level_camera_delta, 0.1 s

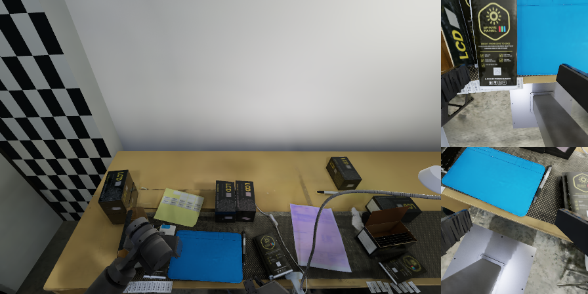R 85 809 216, -22 79 58, 93 0 37, 96. L -203 807 320, 1 98 18, 100 0 -7, 96. Base. Camera 953, 1 66 75, 100 -1 0

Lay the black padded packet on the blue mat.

R500500500500500500501 L500500500 B510500500
